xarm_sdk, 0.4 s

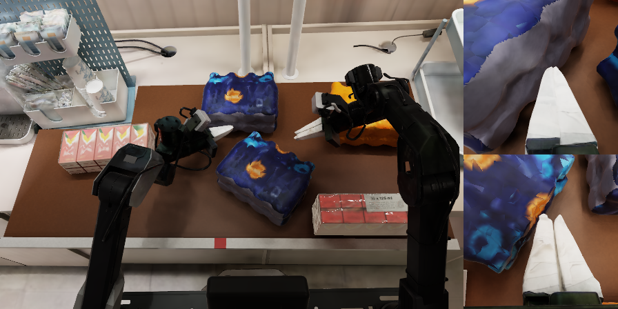R 423 -129 170, 5 80 -60, 100 -7 0, 0. L 499 54 92, 49 -84 -24, -86 -51 0, 0. Camera -23 3 908, 47 4 -88, -1 -100 -6
right.set_servo_cartesian([422.7, -129.3, 170.4, -179.9, -53.0, 86.1])
right.set_gripper_position(0)
left.set_servo_cartesian([499.3, 54.4, 91.8, -179.9, -76.2, -59.7])
left.set_gripper_position(0)

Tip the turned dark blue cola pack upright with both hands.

right.set_servo_cartesian([422.7, -129.2, 170.5, -179.9, -53.0, 86.2])
left.set_servo_cartesian([515.8, 51.3, 97.0, -174.9, -76.8, -63.0])
